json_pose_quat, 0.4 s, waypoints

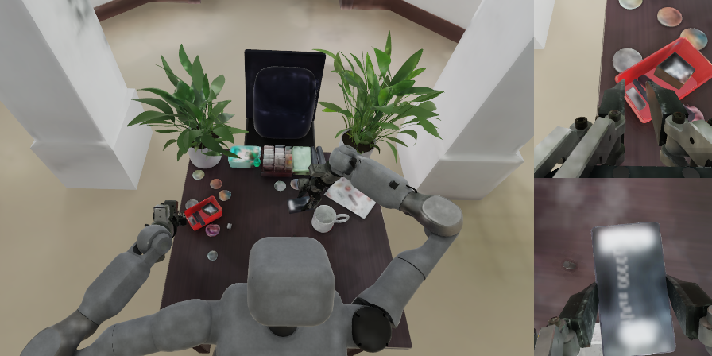R 502 -93 130, -8 40 -91, 97 23 1, 57. L 427 373 169, 71 1 -70, 1 -100 0, 19. Camera -154 47 1286, 56 0 -83, 3 -100 2
{"right": {"position": [0.502, -0.093, 0.130], "rotation": [0.160, -0.606, -0.767, -0.134], "gripper": 0.057}, "left": {"position": [0.427, 0.373, 0.169], "rotation": [0.003, -0.923, -0.006, -0.385], "gripper": 0.019}}

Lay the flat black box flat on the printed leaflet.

{"right": {"position": [0.579, -0.234, 0.107], "rotation": [0.126, -0.751, -0.627, -0.165], "gripper": 0.015}, "left": {"rotation": [0.003, -0.923, -0.005, -0.385]}}
